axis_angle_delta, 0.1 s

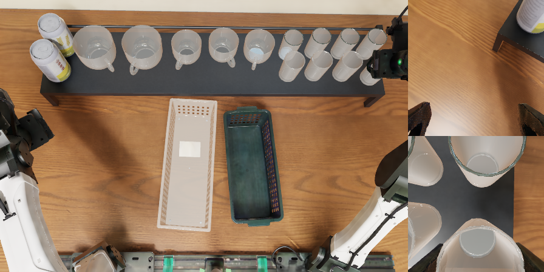R 489 -418 166, 43 2 -90, 5 -100 0, 53. L 290 427 220, 54 33 -77, 52 -85 0, 70. Camera 45 52 928, 31 -2 -95, 0 -100 3

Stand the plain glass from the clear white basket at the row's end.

right position: 0.2 -0.1 -0.4; rotation: -0.89 0.23 -0.40 0.2; gripper: 3.9
left position: 0.0 0.0 0.0; rotation: 0.63 0.04 0.77 0.1; gripper: 7.1
